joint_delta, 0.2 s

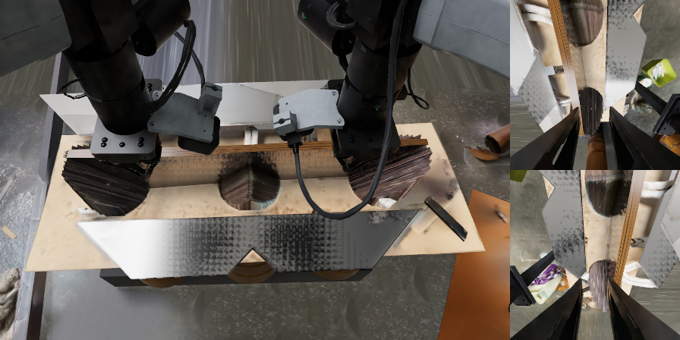R joints 30 111 101 -81 1 -61, 312 -129 139, -2 -3 -100, 100 3 -2, 35. L joints -30 108 98 -80 -1 60, 310 136 147, 1 2 -100, -100 0 -1, 42. Camera 58 6 547, 49 -2 -87, -3 -100 1

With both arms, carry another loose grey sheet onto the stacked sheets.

R511453427521481516500 L478465429515519465499
